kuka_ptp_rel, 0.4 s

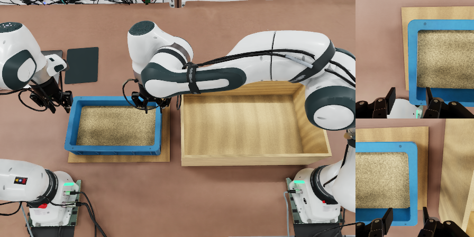R joints 39 38 32 -80 -6 108 69, 263 109 195, -25 0 -97, 0 -100 0, 52. L joints -7 -31 -5 -158 -5 112 -8, 268 461 198, -26 1 -97, 0 -100 -1, 52. Camera -88 16 1033, 35 0 -94, -1 -100 -1

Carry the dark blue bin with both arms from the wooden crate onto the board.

END
